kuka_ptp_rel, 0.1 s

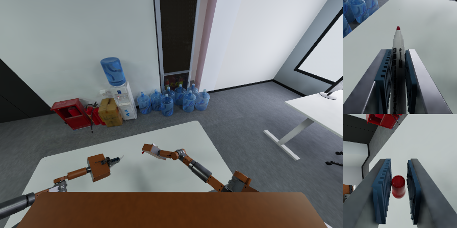R joints 127 -102 -142 -47 55 27 35, 454 198 255, 39 75 -53, 0 -58 -82, 14. L joints -70 -36 127 -92 13 -19 -39, 387 391 236, 56 -66 -50, -76 -65 2, 11. Torso joints 457. Base. Camera 59 0 1025, 71 0 -70, 0 -100 0

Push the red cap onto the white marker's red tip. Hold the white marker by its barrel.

R: PTP_REL {A1 0.31, A2 -1.07, A3 0.40, A4 1.00, A5 3.38, A6 -0.39, A7 -0.45}
R: GRIP(0.0)
L: PTP_REL {A1 -1.87, A2 0.40, A3 2.11, A4 -1.56, A5 1.12, A6 0.50, A7 -0.41}
L: GRIP(0.0)
